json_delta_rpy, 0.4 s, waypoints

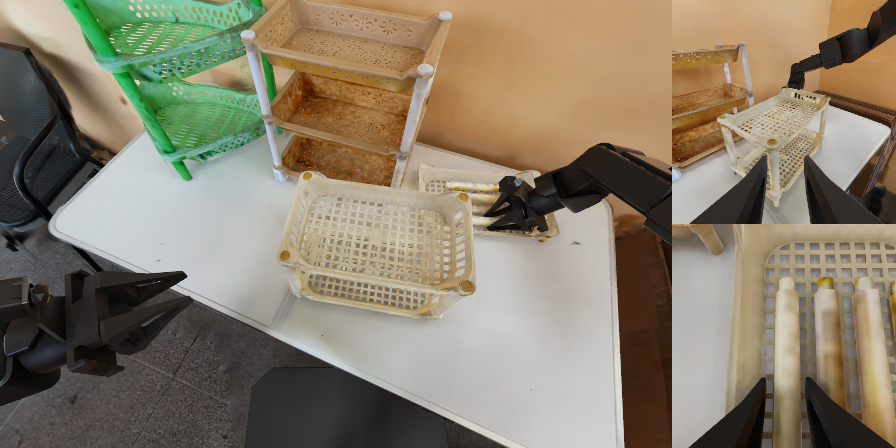R 558 -317 14, 3 58 -81, 100 -8 -2, 30. L 321 205 261, 44 -90 -4, -90 -44 0, 28. Base. Camera 219 26 586, 50 0 -87, 0 -100 0

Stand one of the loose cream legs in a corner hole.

{"right": {"position": {"x": -0.1, "y": -0.3, "z": -2.1}, "rotation": {"roll": -0.1, "pitch": 0.1, "yaw": 0.0}, "grip": 0.28}, "left": {"position": {"x": 0.1, "y": 0.0, "z": -0.1}, "grip": 0.29}, "base": {"forward": -0.1, "left": 0.0, "turn_left": 0.0}}
